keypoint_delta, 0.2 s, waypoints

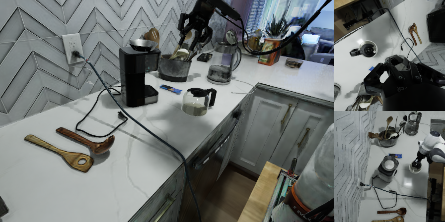R 84 159 736, -37 92 -14, -87 -39 -30, 50. Camera 468, 3 53 85, 100 -6 0

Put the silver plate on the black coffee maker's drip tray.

R491496538478494494489488500
